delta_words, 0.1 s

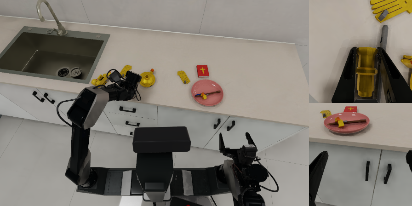R 327 719 249, -1 3 100, 100 0 1, 105. L -190 777 568, -28 62 73, 79 -28 55, 30. Camera 798, -2 87 50, 100 2 0

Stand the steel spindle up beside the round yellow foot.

L left 8 up 20 away 3 ccw 1 close 30
